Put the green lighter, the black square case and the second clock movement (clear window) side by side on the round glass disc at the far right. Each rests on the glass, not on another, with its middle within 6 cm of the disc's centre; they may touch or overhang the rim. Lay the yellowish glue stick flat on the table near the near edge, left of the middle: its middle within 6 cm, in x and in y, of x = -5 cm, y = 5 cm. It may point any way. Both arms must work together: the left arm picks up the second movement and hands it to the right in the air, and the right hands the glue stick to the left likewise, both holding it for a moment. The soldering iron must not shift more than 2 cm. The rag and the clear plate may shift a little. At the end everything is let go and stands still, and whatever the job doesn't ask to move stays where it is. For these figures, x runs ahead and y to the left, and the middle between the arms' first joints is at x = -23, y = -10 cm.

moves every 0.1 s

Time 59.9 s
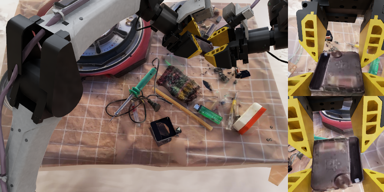C563 R539607339411544514525522594054 L537604339582554479487481403055

R500500500500500500495
R500500500500500500495
R500500500500500500506
hold
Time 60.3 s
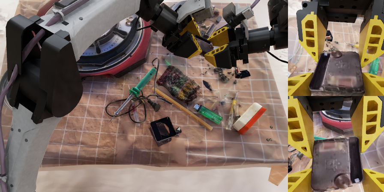C563 R538607339411544514525522594054 L537604339582554479487481403055

hold
hold
R500500500500500500490 L500500500500500500525
L500500500500500500525
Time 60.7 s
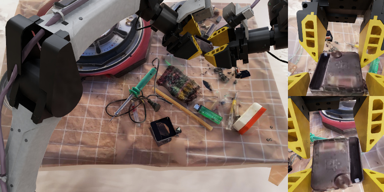C563 R538607339411544514525522594054 L537604339582554479487481403066

L500501500500500500513
L500502500
L500503500
L500503500
R513495500500503499490 L487496503
R526489499501507498490 L474489507
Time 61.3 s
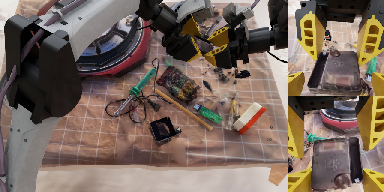C563 R539606338411544514526522594054 L535604338581555478487479403079

R527488500502507498490 L475486508
R533488505503510497490 L468486506505500498500
R533492509502513496490 L463490496505501499500
R537494510500515496490 L459496485504502501500
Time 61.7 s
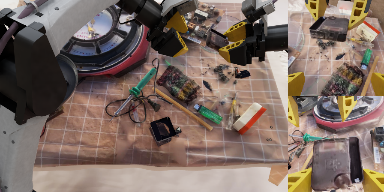C563 R547602339413544523534519592054 L527599339581556480489481402079

R529496508499512497490 L471502490503502501500
R527499513498513497490 L470510488503502503500
R527501519499514497490 L465517484502503506500
R533501523498517496490 L458519480503503509500
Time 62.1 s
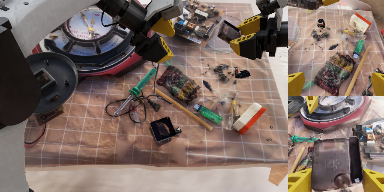C563 R556600344419545536547515587054 L516598333579559480487484402079

R527502516497514497490 L468514488504502507500
R525504519497515497490 L468513487505503507493
R524505524498516497490 L465517482504503508493
R528507529497518497490 L458520479504503509490
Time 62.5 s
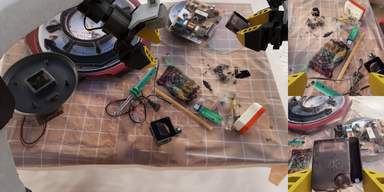C563 R561599350424546546557512581054 L508598328575563481485488402073

R523509520495515498490 L467517486504502507493
R522514523495516498490 L467516485504503508486
R521517529496517498490 L465519480503503509486
R522522533495519498490 L459521477503503510492
